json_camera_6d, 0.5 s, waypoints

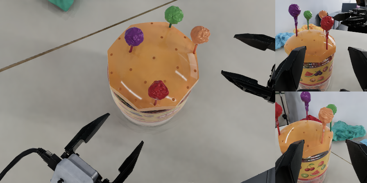R 147 -53 621, -93 -35 12, 37 -90 22, 55. L -24 60 584, 64 -74 22, 77 62 -14, 56. Camera 824, 0 -26 -96
{"right": {"position": [0.147, -0.053, 0.621], "rotation": [-0.030, -0.249, -0.968, 0.371, -0.902, 0.220], "gripper": 0.055}, "left": {"position": [-0.024, 0.060, 0.584], "rotation": [0.033, -0.264, -0.964, 0.770, 0.622, -0.144], "gripper": 0.056}}

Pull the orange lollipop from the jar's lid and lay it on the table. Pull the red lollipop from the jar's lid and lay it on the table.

{"right": {"position": [0.142, -0.063, 0.601], "rotation": [-0.003, -0.273, -0.962, 0.339, -0.906, 0.256], "gripper": 0.048}, "left": {"position": [-0.017, 0.047, 0.572], "rotation": [0.004, -0.277, -0.961, 0.710, 0.678, -0.192], "gripper": 0.047}}
